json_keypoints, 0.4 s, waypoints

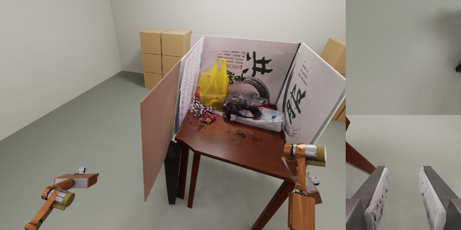R 475 -534 120, -3 -56 -83, -100 6 -1, 19. L 651 451 -26, 73 -1 -68, 0 -100 2, 84. Base. Camera 116 -1 753, 82 0 -58, 0 -100 0
{"right": {"points": [478.7, -466.8, 219.3, 494.9, -535.0, 120.0, 455.8, -532.8, 119.8]}, "left": {"points": [563.3, 452.5, 56.0, 651.6, 399.1, -24.3, 651.3, 502.7, -26.7]}, "base": [0.0, 0.0, 0.000]}

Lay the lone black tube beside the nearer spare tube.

{"right": {"points": [478.7, -466.8, 219.3, 494.4, -535.0, 120.0, 456.4, -532.8, 119.8]}, "left": {"points": [563.4, 452.4, 56.1, 651.6, 399.1, -24.4, 651.2, 502.7, -26.7]}, "base": [20.2, -4.7, 0.033]}
